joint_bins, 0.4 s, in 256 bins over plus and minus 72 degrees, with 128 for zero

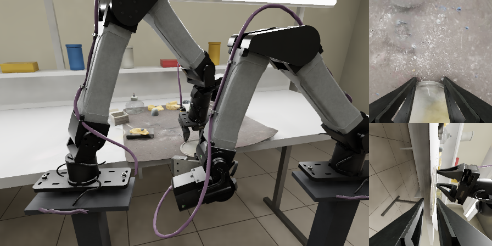R joints 97 136 63 -31 80 14, 127 22 1, 98 8 -16, 16 2 99, 22. L joints -58 112 65 -37 -20 -71, 239 37 14, 34 9 -94, 25 -97 0, 49. Camera -441 113 337, 93 -6 -37, -7 -100 0

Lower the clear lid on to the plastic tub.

128 128 128 128 128 128 64 128 128 128 128 128 128 143
